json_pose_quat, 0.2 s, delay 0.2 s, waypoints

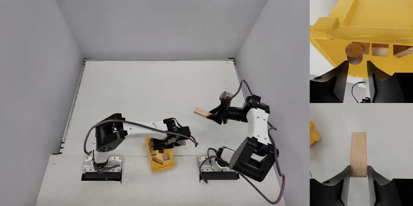R 214 -259 168, 42 81 -41, 87 -49 -9, 30. L 96 35 73, 16 15 -98, -98 -13 -18, 35. Camera -169 29 963, 50 0 -87, 0 -100 0
{"right": {"position": [0.214, -0.259, 0.168], "rotation": [0.305, -0.737, -0.403, -0.449], "gripper": 0.030}, "left": {"position": [0.096, 0.035, 0.073], "rotation": [0.110, -0.751, 0.651, -0.010], "gripper": 0.035}}

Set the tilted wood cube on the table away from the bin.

{"right": {"position": [0.214, -0.258, 0.168], "rotation": [0.305, -0.736, -0.405, -0.448], "gripper": 0.000}, "left": {"position": [0.101, 0.030, 0.064], "rotation": [0.100, -0.752, 0.651, -0.024]}}
